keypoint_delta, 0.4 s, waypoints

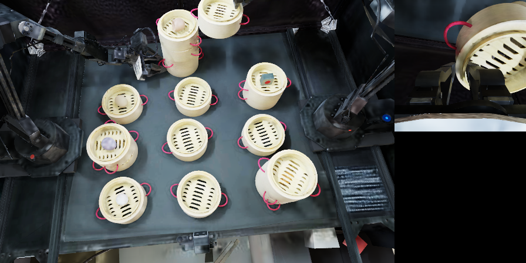R 114 521 608, -12 95 30, -96 -4 -28, 13. L -145 754 575, 83 51 22, -26 1 96, 40. Camera 778, -2 93 37, 100 2 0

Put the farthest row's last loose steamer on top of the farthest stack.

R407486489484498502508499510 L500500500511499461489500539
